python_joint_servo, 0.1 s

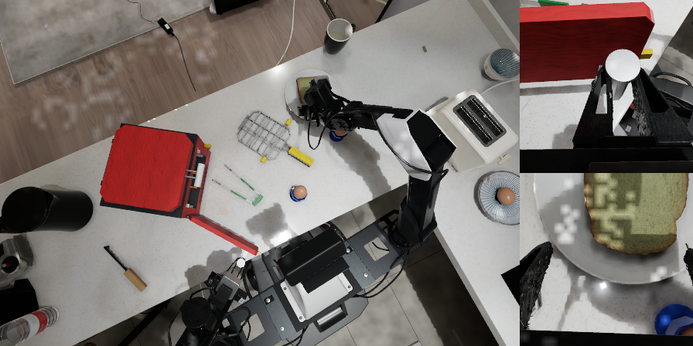R joints 12 109 -76 10 -21 28, 467 -298 71, 51 -22 -83, -39 -92 0, 100. L joints -51 56 -13 -20 0 18, 169 148 165, 41 -73 -54, -87 -49 1, 15. Camera 246 45 865, 15 -9 -98, -50 -86 0
right.servo_j([0.207, 1.897, -1.326, 0.167, -0.367, 0.487])
right.gripper.move(0.100)
left.servo_j([-0.889, 0.981, -0.230, -0.344, 0.003, 0.319])
left.gripper.move(0.015)

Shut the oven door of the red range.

right.servo_j([0.159, 1.922, -1.390, 0.233, -0.335, 0.506])
right.gripper.move(0.101)
left.gripper.move(0.008)
